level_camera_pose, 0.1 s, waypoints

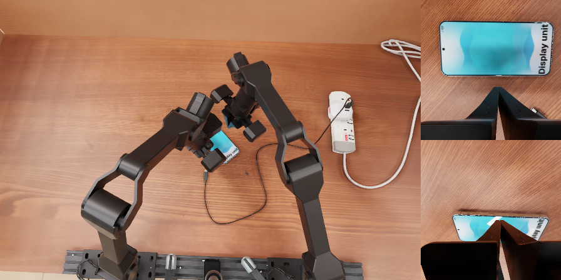R 51 875 382, -26 95 -14, 63 6 -77, 0. L -29 883 317, 22 97 15, 63 -2 -78, 0. Camera 926, -1 93 36, 100 1 0
R513719345474595486563506423000 L493721329522597515563498422000

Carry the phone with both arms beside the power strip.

R513726345475596484563503423000 L493725329522596516563499423000
